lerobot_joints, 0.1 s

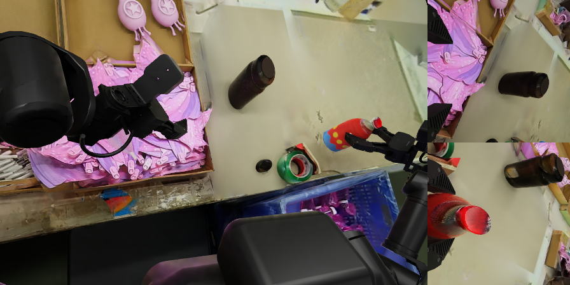R joints 26 -48 -57 -95 -9 30 88, 352 -596 174, 56 43 -71, 61 -80 0, 61. L joints -78 62 -61 -133 115 61 27, 376 38 257, 36 -56 -74, -84 -55 0, 86. Camera 152 196 859, 21 -38 -90, -9 -92 37
{"right_j1.pos": 26.5, "right_j2.pos": -48.3, "right_j3.pos": -57.0, "right_j4.pos": -94.5, "right_j5.pos": -8.7, "right_j6.pos": 29.6, "right_j7.pos": 88.0, "right_grip.pos": 57, "left_j1.pos": -78.4, "left_j2.pos": 61.9, "left_j3.pos": -61.3, "left_j4.pos": -133.0, "left_j5.pos": 115.3, "left_j6.pos": 60.9, "left_j7.pos": 27.3, "left_grip.pos": 80}

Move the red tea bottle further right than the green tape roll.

{"right_j1.pos": 26.3, "right_j2.pos": -50.0, "right_j3.pos": -53.4, "right_j4.pos": -82.3, "right_j5.pos": -11.1, "right_j6.pos": 19.5, "right_j7.pos": 84.1, "right_grip.pos": 20, "left_j1.pos": -78.4, "left_j2.pos": 61.9, "left_j3.pos": -61.3, "left_j4.pos": -133.0, "left_j5.pos": 115.3, "left_j6.pos": 60.9, "left_j7.pos": 27.3, "left_grip.pos": 80}
